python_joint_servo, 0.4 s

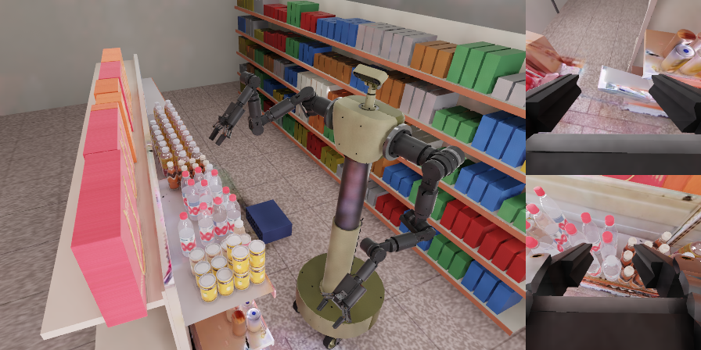R joints -31 71 99 -112 23 128 -2, 642 -401 331, 71 3 -71, 5 -100 0, 50. L joints -79 -91 105 -100 18 44 -22, 591 397 -146, 74 -2 -68, 1 -100 4, 78. Torso joints 433. Base. Camera 1237 903 1096, -46 -69 -56, -83 56 0
right.servo_j([-0.547, 1.238, 1.733, -1.961, 0.395, 2.231, -0.034])
right.gripper.move(0.050)
left.servo_j([-1.379, -1.584, 1.835, -1.749, 0.311, 0.770, -0.389])
left.gripper.move(0.078)
torso.move(0.433)
base.move(0.000, 0.000, 0.000)

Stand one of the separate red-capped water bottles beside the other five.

right.gripper.move(0.052)
base.move(0.019, 0.004, 0.037)
